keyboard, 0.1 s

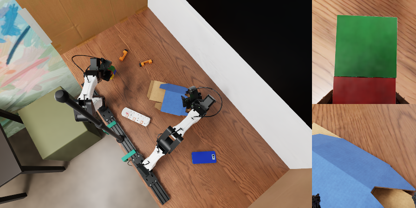R 222 1194 443, -28 58 76, 94 -1 35, 74. L -313 1242 617, 24 85 46, 92 -4 -39, 36. Camera 1349, 1 95 31, 100 -1 0

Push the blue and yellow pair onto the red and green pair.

R> x1 L> f9 x36
